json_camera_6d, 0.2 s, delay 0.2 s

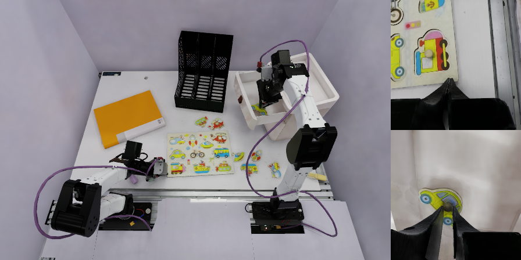R 280 -108 930, -18 16 97, 96 -17 20, 12. L -128 192 972, 85 22 47, -2 92 -39, 0. Camera 957, -2 -50 -86
{"right": {"position": [0.280, -0.108, 0.930], "rotation": [-0.202, -0.972, 0.121, 0.964, -0.175, 0.202], "gripper": 0.012}, "left": {"position": [-0.128, 0.192, 0.972], "rotation": [0.519, -0.330, -0.789, -0.015, 0.919, -0.394], "gripper": 0.000}}

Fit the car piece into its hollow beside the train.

{"right": {"position": [0.276, -0.137, 0.867], "rotation": [-0.212, -0.976, 0.045, 0.956, -0.198, 0.217], "gripper": 0.000}, "left": {"position": [-0.133, 0.198, 0.978], "rotation": [0.557, -0.327, -0.763, -0.013, 0.916, -0.402], "gripper": 0.000}}
